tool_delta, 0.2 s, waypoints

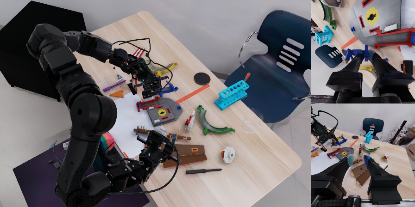R 59 893 488, 53 26 81, 84 -3 -54, 27. L 27 1020 769, 47 88 0, -88 47 5, 9. Camera 1094, 1 82 57, 100 -1 0

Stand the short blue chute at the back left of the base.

R503455525521502489501 L531513475505519513491
